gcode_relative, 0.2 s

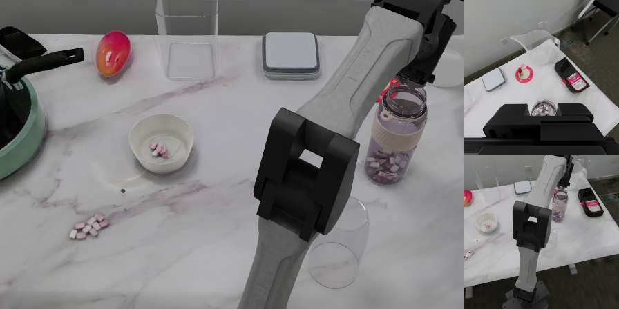R 298 -376 227, 39 -49 -78, -78 -62 0, 13. Camera -285 103 941, 59 -19 -79, -31 -95 0

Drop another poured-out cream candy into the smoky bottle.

G91 G1 X0.0 Y0.0 Z0.0 A-0.1 B0.1 C-0.1 S26.6
